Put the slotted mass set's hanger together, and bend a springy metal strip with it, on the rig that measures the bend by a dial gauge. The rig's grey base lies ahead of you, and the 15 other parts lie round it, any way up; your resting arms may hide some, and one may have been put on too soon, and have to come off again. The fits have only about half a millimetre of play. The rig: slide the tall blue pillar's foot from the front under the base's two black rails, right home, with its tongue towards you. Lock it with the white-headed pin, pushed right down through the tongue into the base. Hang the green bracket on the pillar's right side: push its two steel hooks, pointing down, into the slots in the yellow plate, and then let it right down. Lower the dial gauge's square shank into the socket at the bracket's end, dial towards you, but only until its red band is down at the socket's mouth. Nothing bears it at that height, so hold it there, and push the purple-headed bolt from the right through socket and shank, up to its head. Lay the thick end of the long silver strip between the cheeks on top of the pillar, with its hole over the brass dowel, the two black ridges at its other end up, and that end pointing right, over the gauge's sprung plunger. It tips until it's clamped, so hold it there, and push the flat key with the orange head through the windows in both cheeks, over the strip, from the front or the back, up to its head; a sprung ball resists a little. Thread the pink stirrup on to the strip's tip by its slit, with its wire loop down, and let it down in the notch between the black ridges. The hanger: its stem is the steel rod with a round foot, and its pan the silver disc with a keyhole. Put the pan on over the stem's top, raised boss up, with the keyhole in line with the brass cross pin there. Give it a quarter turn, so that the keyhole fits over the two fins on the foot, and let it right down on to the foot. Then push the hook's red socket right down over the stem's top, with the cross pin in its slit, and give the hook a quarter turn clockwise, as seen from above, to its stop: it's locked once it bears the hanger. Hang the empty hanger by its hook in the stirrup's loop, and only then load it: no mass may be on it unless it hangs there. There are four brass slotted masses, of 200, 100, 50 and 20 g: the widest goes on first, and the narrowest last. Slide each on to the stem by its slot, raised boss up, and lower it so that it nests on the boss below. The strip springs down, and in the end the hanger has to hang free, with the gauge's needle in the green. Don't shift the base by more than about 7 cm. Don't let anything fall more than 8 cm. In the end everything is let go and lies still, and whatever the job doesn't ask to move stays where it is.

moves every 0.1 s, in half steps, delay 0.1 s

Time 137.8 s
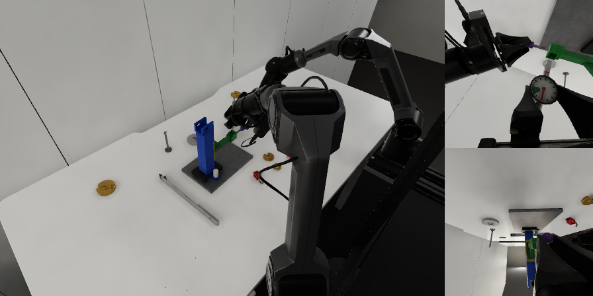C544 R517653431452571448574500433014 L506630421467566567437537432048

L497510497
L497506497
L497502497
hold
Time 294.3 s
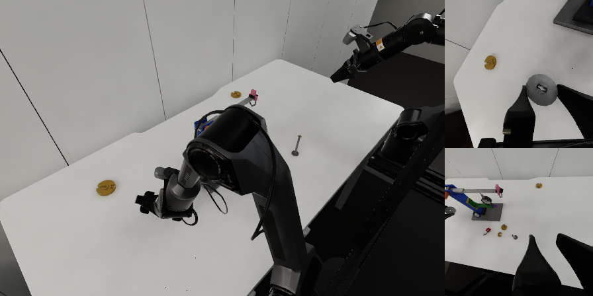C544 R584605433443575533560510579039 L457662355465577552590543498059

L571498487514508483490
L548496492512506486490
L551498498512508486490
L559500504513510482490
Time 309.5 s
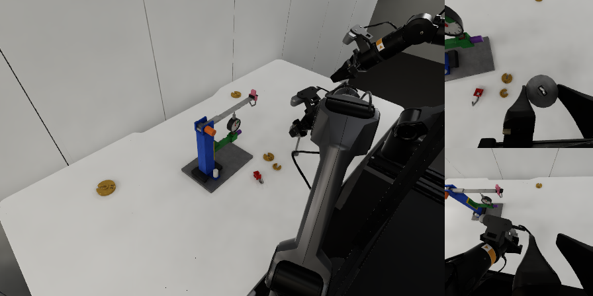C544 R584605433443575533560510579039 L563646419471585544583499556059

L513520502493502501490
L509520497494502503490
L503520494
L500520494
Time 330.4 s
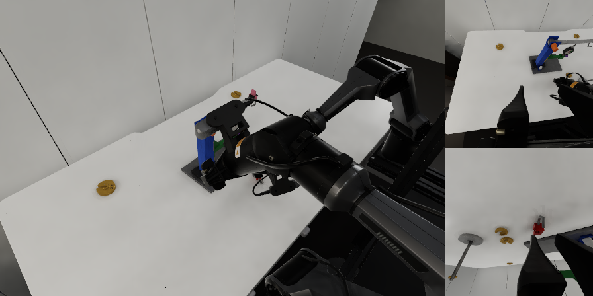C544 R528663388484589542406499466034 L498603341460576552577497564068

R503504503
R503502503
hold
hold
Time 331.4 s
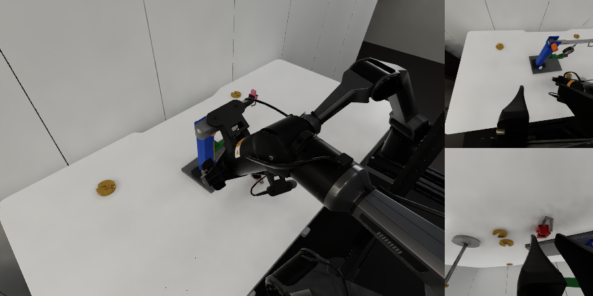C544 R527668392485589543406501466034 L498603341460576552577497564068

R497518506
R497514503
R499512501
R500512503
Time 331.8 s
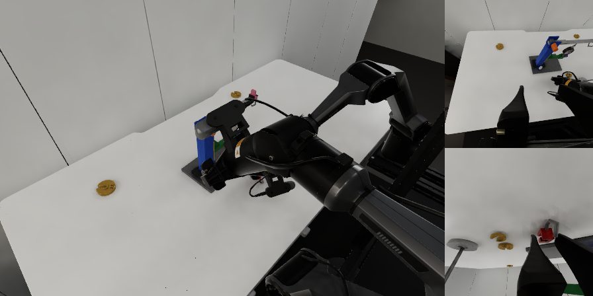C544 R527670393485589543406500466034 L498603341460576552577497564068

R499510501500500500493
R500506500500500500493
R501504499500500500492
R500502497499500501495
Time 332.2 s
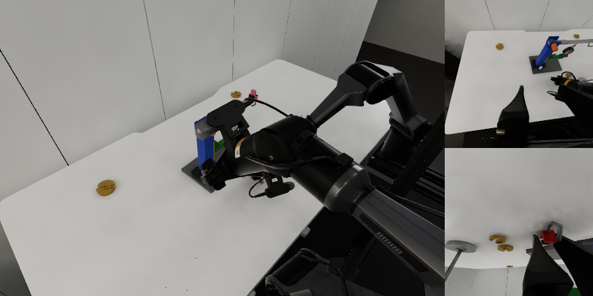C544 R527671393485589544406501466026 L498603341460576552577497564068

R499502499499500501493
R500502500499500501495
R501502499500498500494
R501502499500500500495
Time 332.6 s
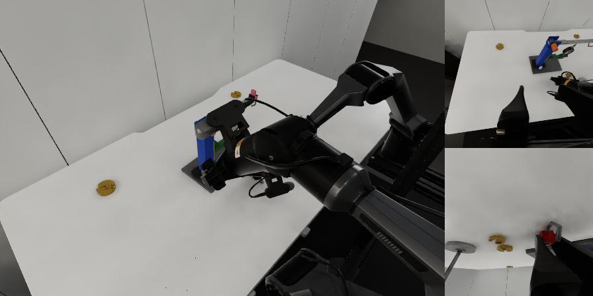C544 R527671393485589543406500466018 L498603341460576552577497564068

R500500500500500500493
R500500500500500500494
R500500500500500500484
R500500500500500500484
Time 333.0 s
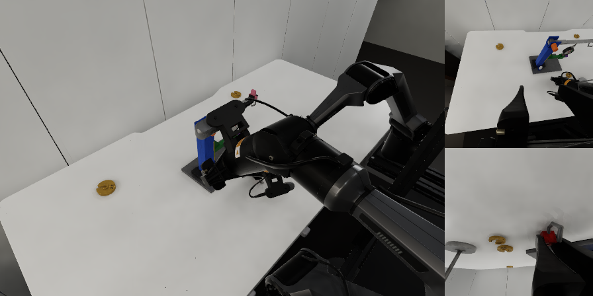C544 R527671393485589543406500466017 L498603341460576552577497564068

R500500500500500500484
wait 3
R501476499
R503450497
R514442495489506505490
R526442492477514511490
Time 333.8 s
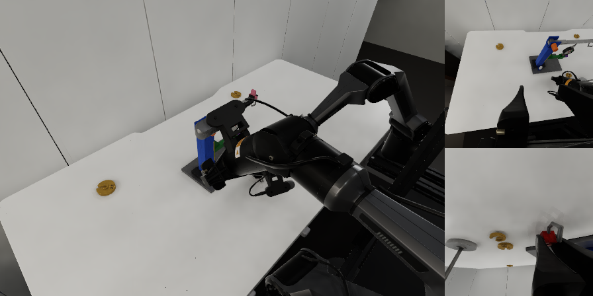C544 R527667393484589543406499467017 L498603341460576552577497564068

R537460487467520515490
R540474484461524518490
R540482481460528519490
R537484478460528519490
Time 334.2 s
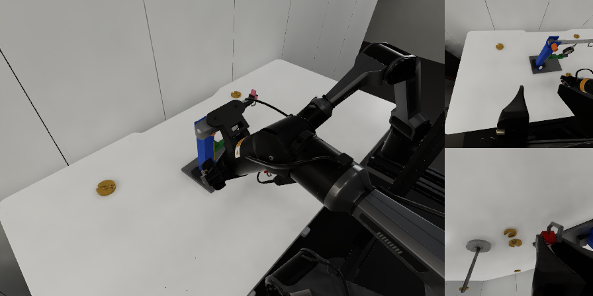C544 R535662392481594529403487479017 L498603341460576552577497564068

R529486475461530520490
R523490475461530520490
R510494473463532522490
R502500473464532521490
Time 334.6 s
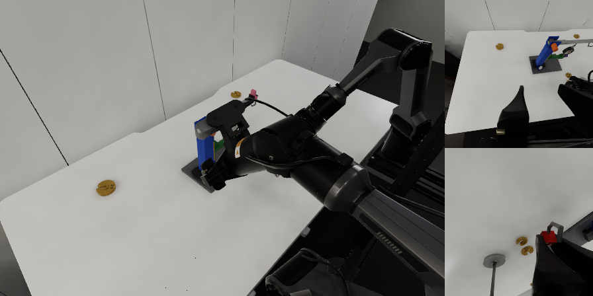C544 R540662389475596514403476497017 L498603341460576552577497564068

R492502474464534521490
R486502474464534521490
R485500476463534519490
R483496477463534519490
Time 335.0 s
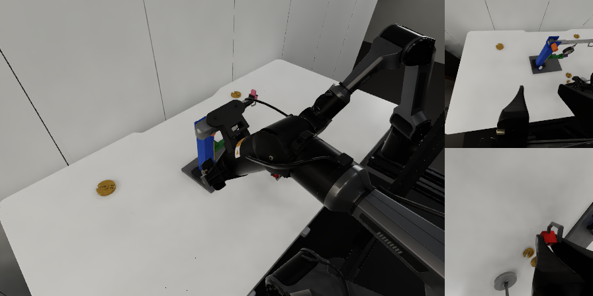C544 R540664386468595502407468519017 L498603341460576552577497564068

R482494478463536519490
R481492480463536519490
R481488483463536519490
R482486484463536519490
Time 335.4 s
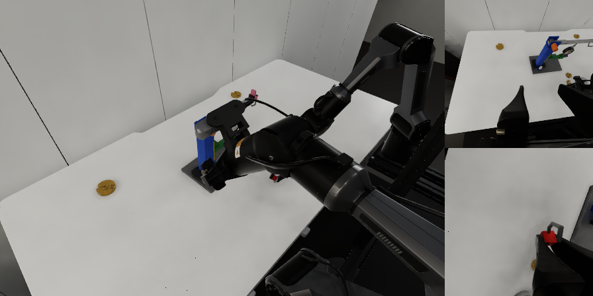C544 R539666383460591491415467542017 L498603341460576552577497564068

R482482487463536519490
R480480488464536518490
R478476491464536518490
R477474494464536518490
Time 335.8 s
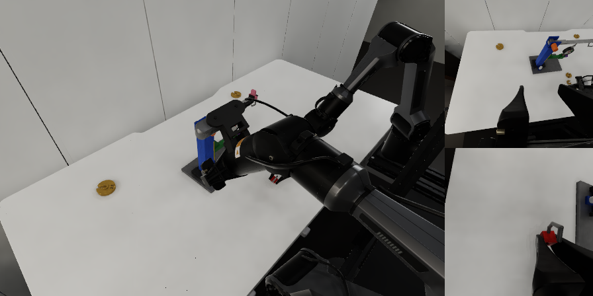C544 R538665381451586483428471563017 L498603341460576552577497564068

R479472495463536519490
R480472497463534519490
R479474501463534519490
R476476504463534519490
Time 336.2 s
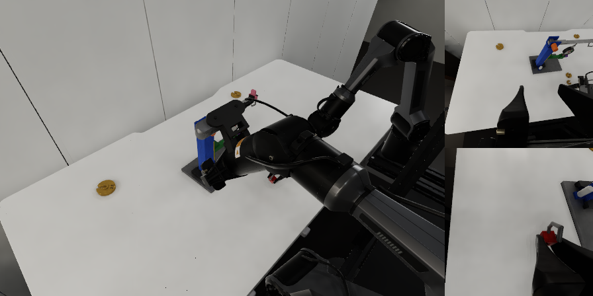C544 R537664381442578478443480580017 L498603341460576552577497564068

R470484509466536519490
R470494512466536519490
R469506519467536518490
R467512526467538518490
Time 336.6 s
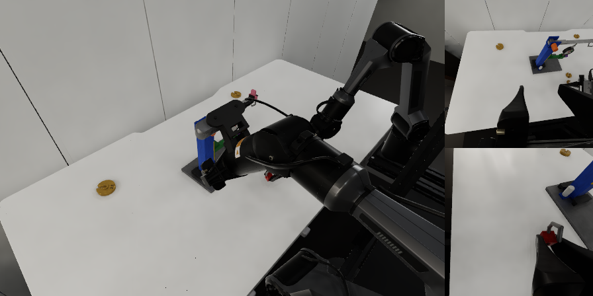C544 R533663382431568476460491591017 L498603341460576552577497564068

R473520524476530515490
R480522517484520512490
R486520511491512508490
R489512508496508507490
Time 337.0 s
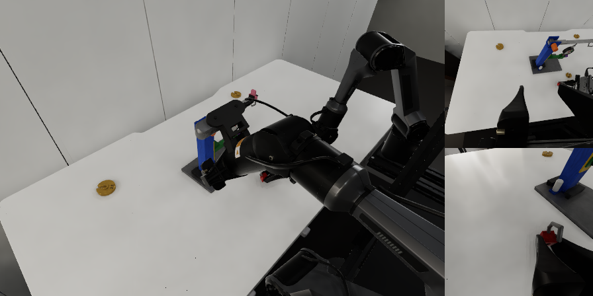C544 R531668385425563478472499596017 L498603341460576552577497564068

R490508507497506506490
R489508505497504506490
R490508504499504504490
R490506504
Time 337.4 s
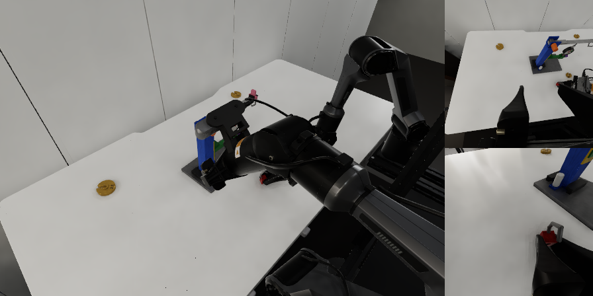C544 R531671385425563479473501596017 L498603341460576552577497564068

R489504503500502506490
R487502504500502506504
R489502503
R490500504500502503508
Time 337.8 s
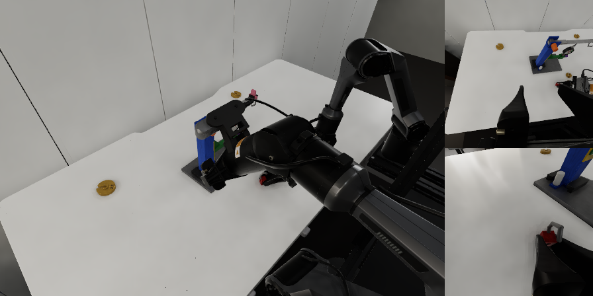C544 R530672385424561478473501596017 L498603341460576552577497564068

R490500504
R491500505501502501514
R491500505
R493498504501502501496
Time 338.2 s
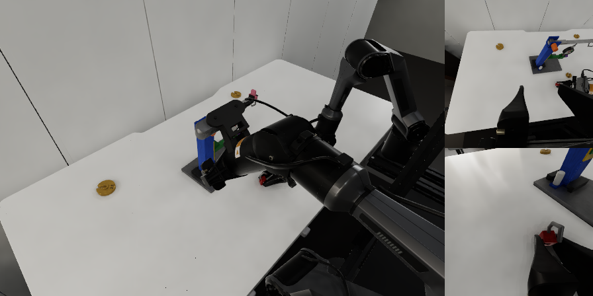C544 R530672385424561479474501596029 L498603341460576552577497564068

R494496503501502501490
R496496501
hold
R500498500500500500510
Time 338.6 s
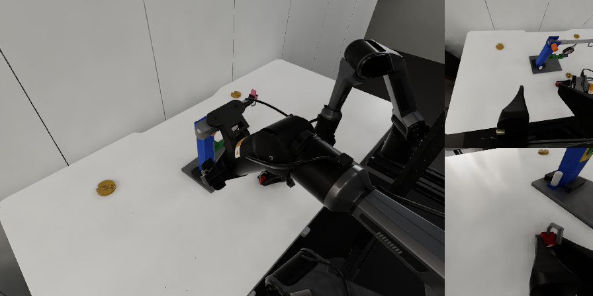C544 R529672386423561480475501597020 L498603341460576552577497564068

R501498499500500500510
R501498499500500500505
hold
hold
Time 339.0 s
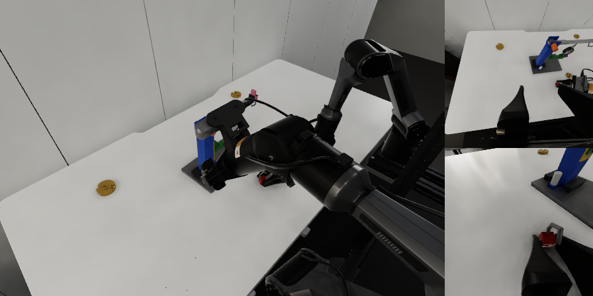C544 R529672386423561480475501597029 L498603341460576552577497564068

hold
R520484503
R538470508
R568444513500498497500
R583426514502498493500
R568440510506498483500
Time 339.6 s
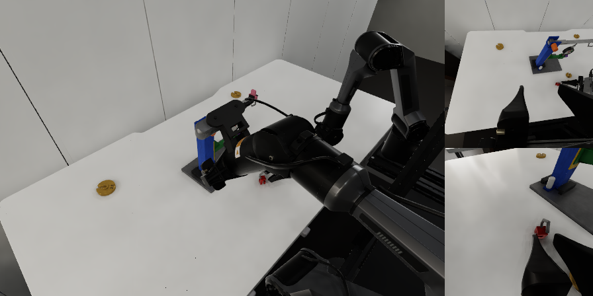C544 R537663388423561480475500597029 L498603341460576552577497564068

R547464505509498472500
R521490502511500462500
R504500499512500458500
R493496493512502458500
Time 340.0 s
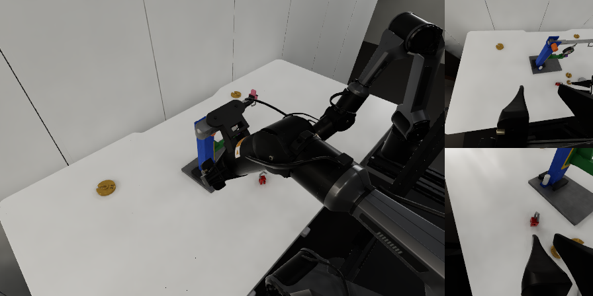C544 R542659389436575485475498597029 L498603341460576552577497564068

R493492493512502458500
R499484490509502458500
R504478487508502456500
R506472483508502456500
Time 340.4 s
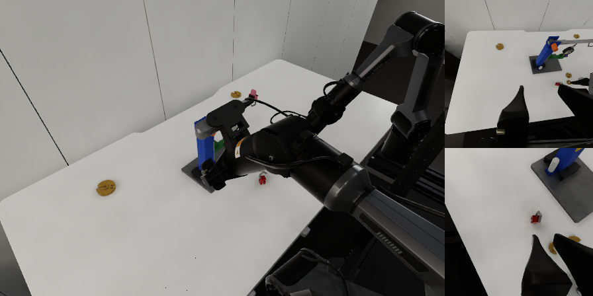C544 R541657388455589490475498597029 L498603341460576552577497564068

R507468482508502453500
R488494487506502458500
R473520495505502462500
R467534501503502469500
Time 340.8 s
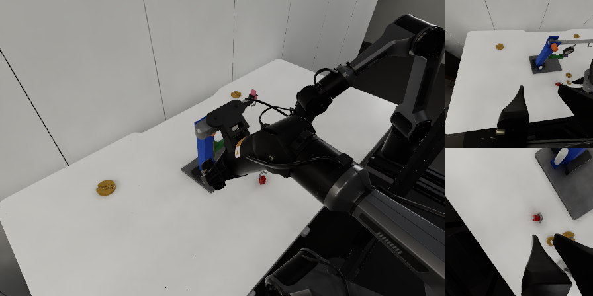C544 R538653386476597494476500597029 L498603341460576552577497564068

R480528502502500479500
R487526504502500487500
R490528504500500492500
R489528503502500493500
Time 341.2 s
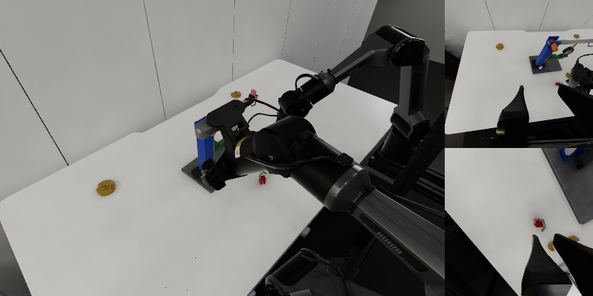C544 R534657385484599495476501597029 L498603341460576552577497564068

R490526504502500493500
R493522504500502494500
R496520504
R496522504
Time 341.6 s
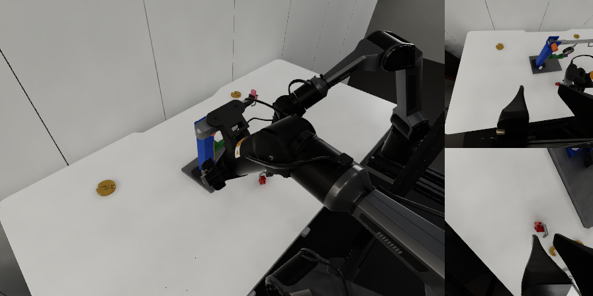C544 R533661386486599495476501597029 L498603341460576552577497564068

R496522504
R494518503
R494512503
R493508501
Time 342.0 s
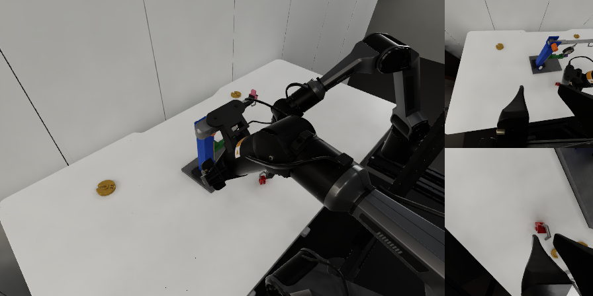C544 R533663386488599495476501597029 L498603341460576552577497564068

R494506503
R496506501
R496504501
R496504501
R496504501
R496504501
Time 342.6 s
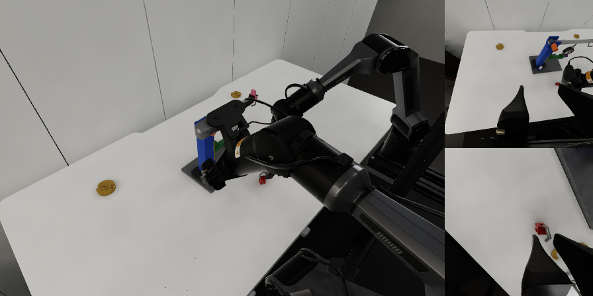C544 R533664386488599495476501597029 L498603341460576552577497564068

hold
hold
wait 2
R499514499501498501500
R496526499
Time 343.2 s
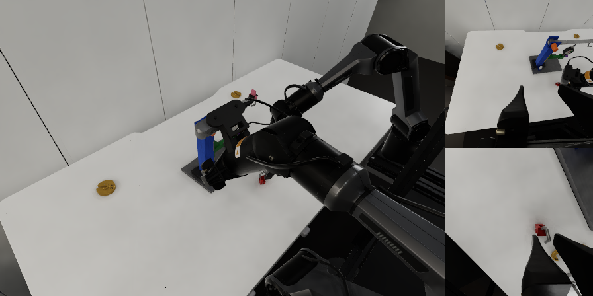C544 R532664386487599495476501597029 L498603341460576552577497564068

R497532500
R501528501
R501524501
R503522500
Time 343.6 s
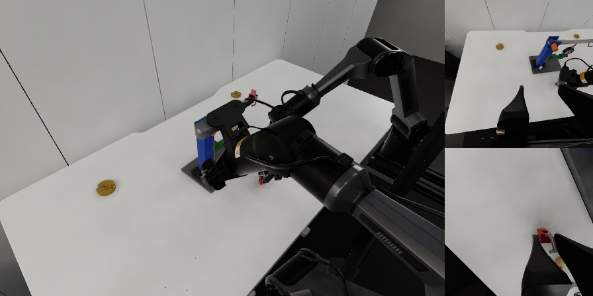C544 R531668385486599495476502597029 L498603341460576552577497564068

R504522501
R504516501
R504514501
R504512501
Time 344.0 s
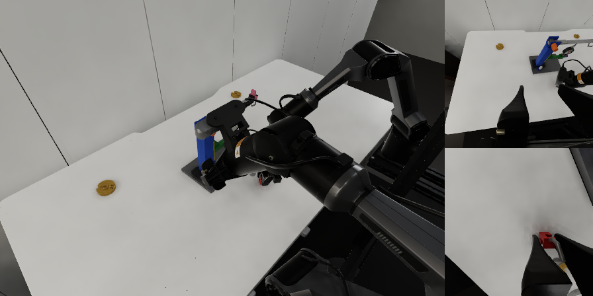C544 R531671385486599495476502597029 L498603341460576552577497564068

R506510503
R506506503
R506504503501498499493
R506504503501498499493
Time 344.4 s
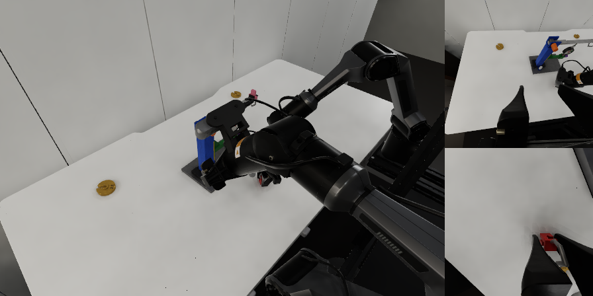C544 R531672385486599495476502597027 L498603341460576552577497564068

R506506503501498499492
R506504503501500499495
R506504503501500499494
R506504503
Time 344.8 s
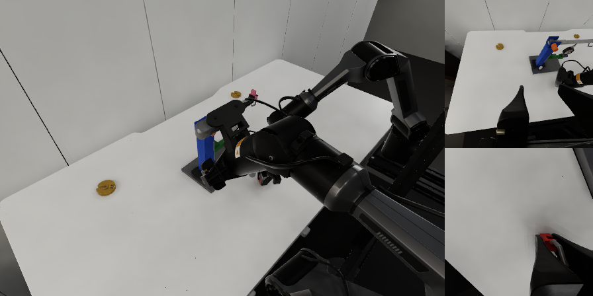C544 R531672385486599495475501597017 L498603341460576552577497564068

R504502501500500500493
R504502501500500500494
R504502501500500500484
R504504501500500497484
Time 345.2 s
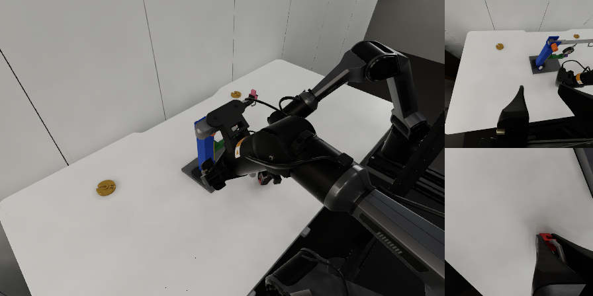C544 R531672385486599495475501597017 L498603341460576552577497564068

R503502500500500497484
R503502500
R503502500
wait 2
R503478497
R503456497
R517438512500486500490
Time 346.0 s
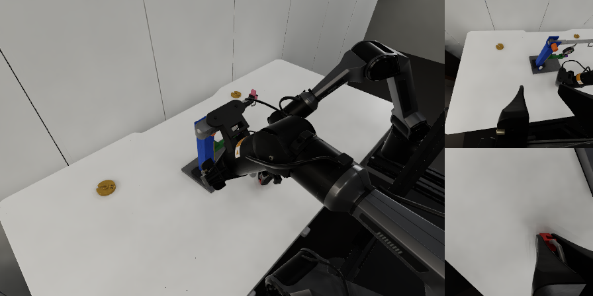C544 R533671386488599496475502597017 L498603341460576552577497564068

R521422527499474504490
R530428540498462507490
R537440545497458506490
R543452545499454504490
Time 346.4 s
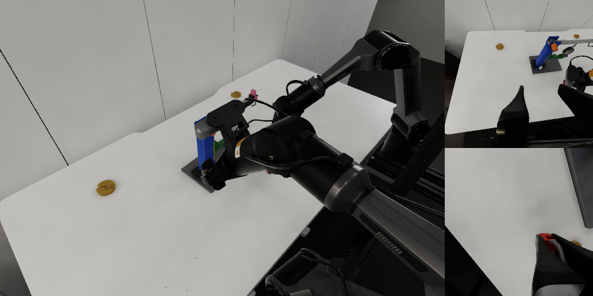C544 R538662392490599494459501591017 L498603341460576552577497564068

R544454543499454504490
R543454542499452504490
R543454542497452506490
R543454542498452507490
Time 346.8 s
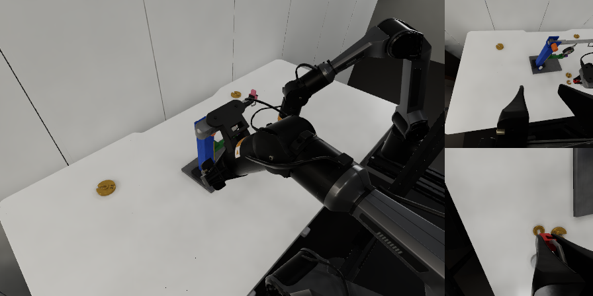C544 R546657401492599491437502577017 L498603341460576552577497564068

R544454543498454507490
R546454542500454506490
R546456542499454504490
R546456542499452504490
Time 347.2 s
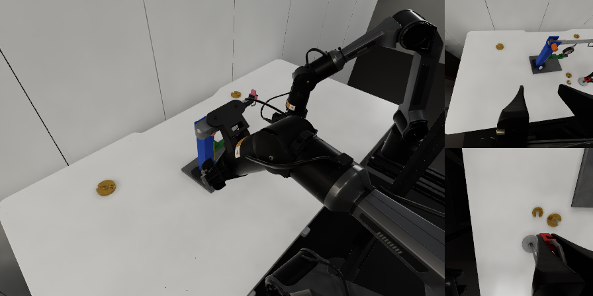C544 R555651409494599488419502559017 L498603341460576552577497564068

R543460539499456504490
R529468525497468506490
R524472519497472506490
R522476517499476504490
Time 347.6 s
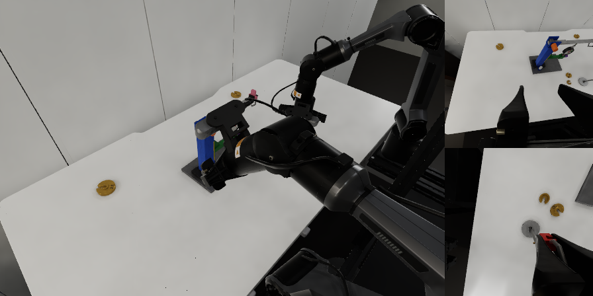C544 R561647416497599487409502541017 L498603341460576552577497564068

R521478516499476504490
R515480513499480504490
R507490507500488506490
R501498501500494506490
